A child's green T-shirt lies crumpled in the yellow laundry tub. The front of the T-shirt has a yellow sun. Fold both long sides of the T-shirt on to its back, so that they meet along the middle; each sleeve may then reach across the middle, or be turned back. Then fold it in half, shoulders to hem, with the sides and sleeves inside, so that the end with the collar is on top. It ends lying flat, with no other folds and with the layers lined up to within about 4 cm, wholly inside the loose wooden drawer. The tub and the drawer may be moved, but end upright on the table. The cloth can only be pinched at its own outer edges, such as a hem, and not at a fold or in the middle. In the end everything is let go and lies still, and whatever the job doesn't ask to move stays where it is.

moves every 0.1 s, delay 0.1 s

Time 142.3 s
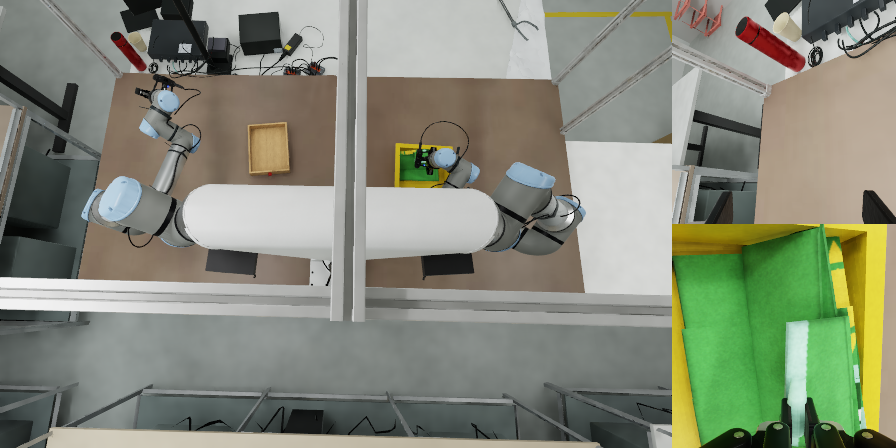C578 R617889415505593535511464593011 L291845474439562549572570502087

R498476501490498501490
R498475502490498502490
R497474502489499502490
R497477502491499502490
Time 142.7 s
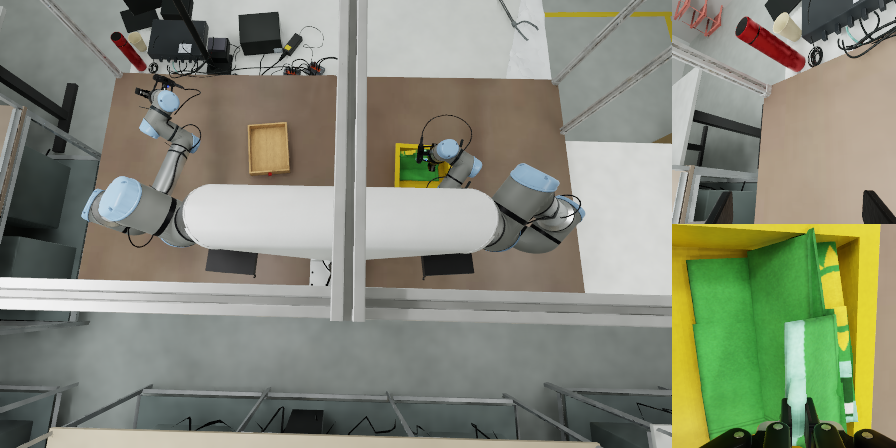C578 R618884415504596528510472596011 L291845474439562549572570502087

R497477502491499502490
R498477502491499502490
R498475502490499502490
R498474502490499502490
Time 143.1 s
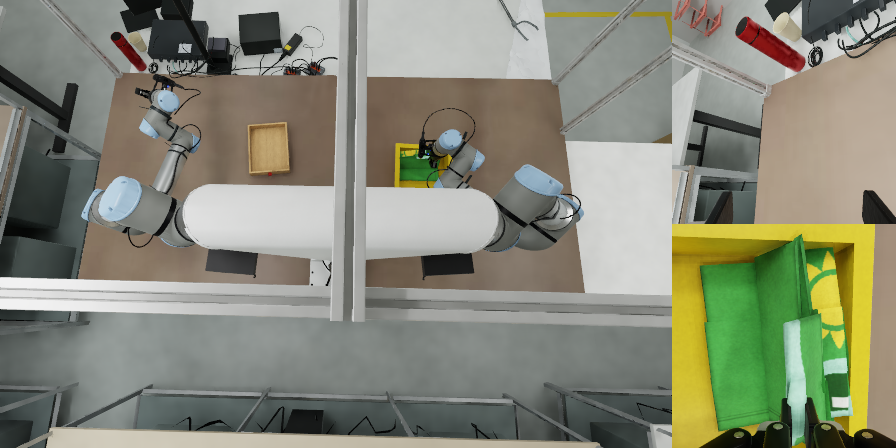C578 R618878416503598520510480598011 L291845474439562549572570502087

R498477502491499501490
R498477502491499501490
R498476502490498501490
R498475502490498502490
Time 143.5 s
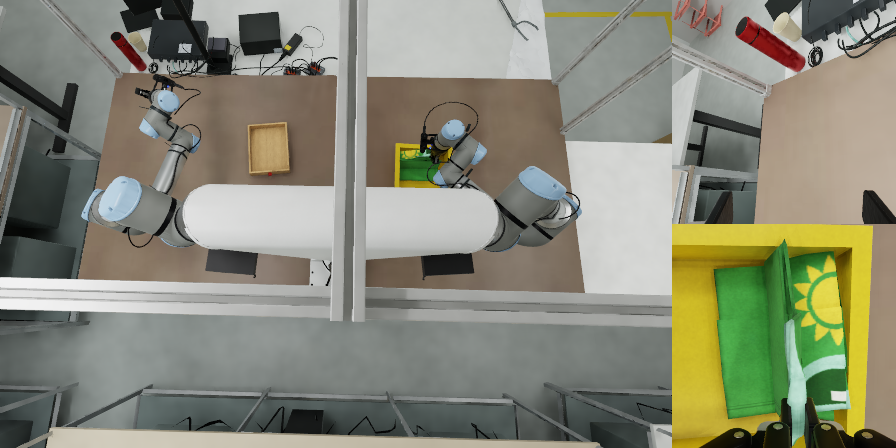C578 R618873416502599511509488599011 L291845474439562549572570502087

R498474502490498502490
R498477501491499502490
R498477501493499501490
R498476502496499500490
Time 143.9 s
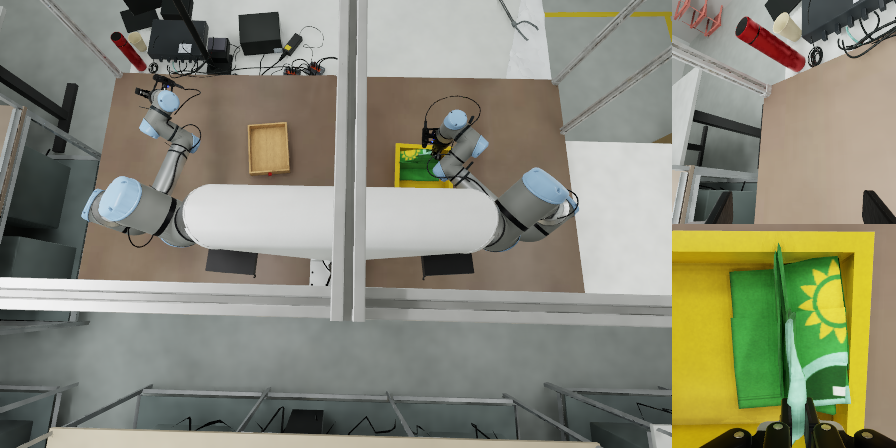C578 R618868416501600503508497600011 L291845474439562549572570502087

R498475502
R498474502499498499490
R498478502
R498477502500499498490
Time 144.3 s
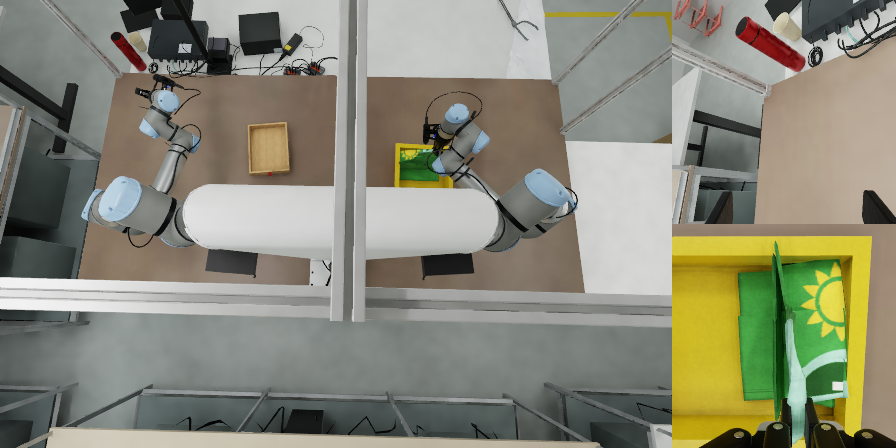C578 R618862417501600500508500600011 L291845474439562549572570502087

R498477502
R497476502500499498490
R498474502
R498478502500498498490
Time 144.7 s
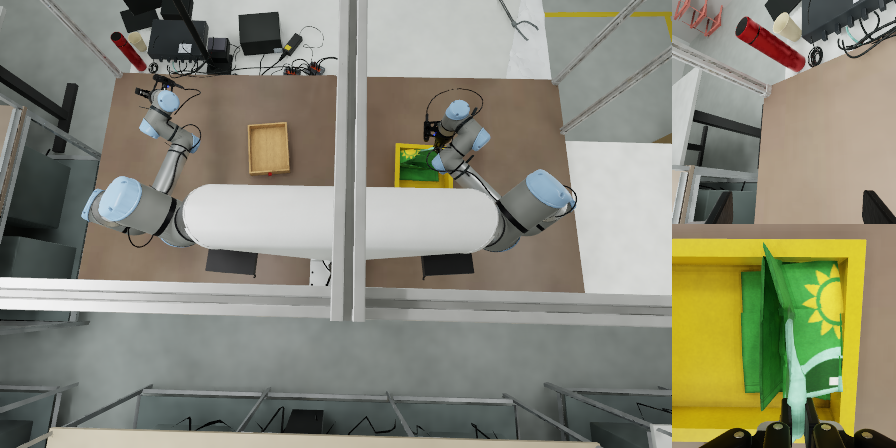C578 R618857417503600500507500600011 L291845474439562549572570502087

R498477502
R498477502500498498490
R498476502
R498474502500498498490
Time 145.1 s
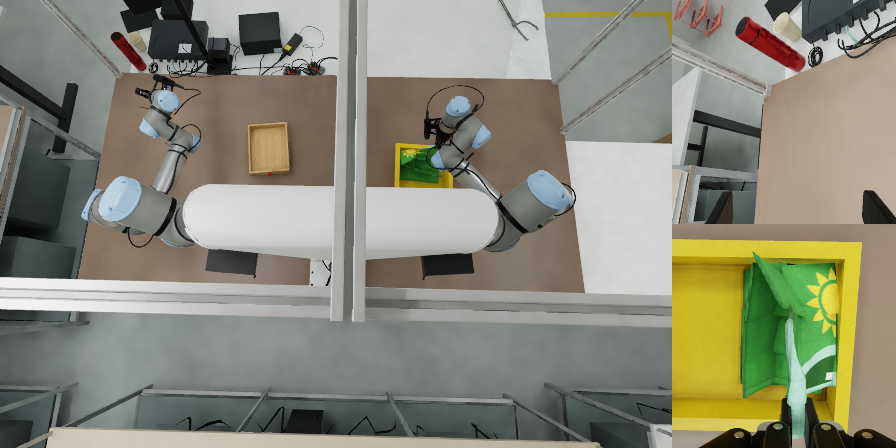C578 R617851418505600499506500600011 L291845474439562549572570502087

R498478502
R498477502500499498490
R498477502500499498490
R498476502501499498490
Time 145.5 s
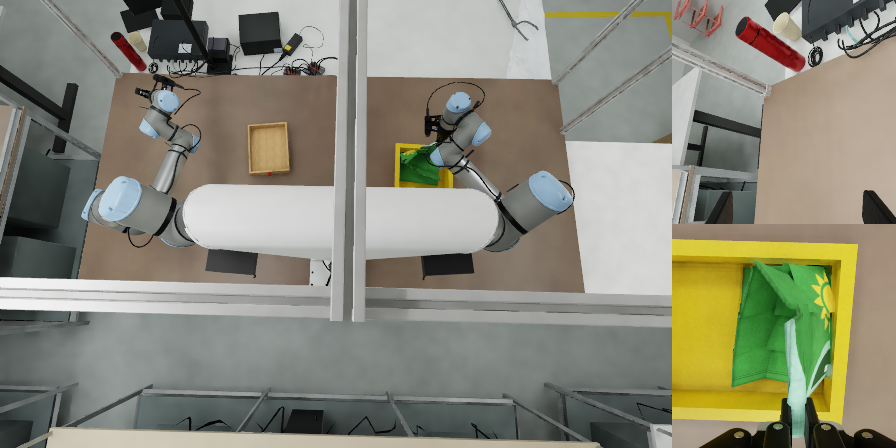C578 R617847418506600499505500600011 L291845474439562549572570502087

R498474502501498498490
R498478501
R498477501500498498490
R498477501
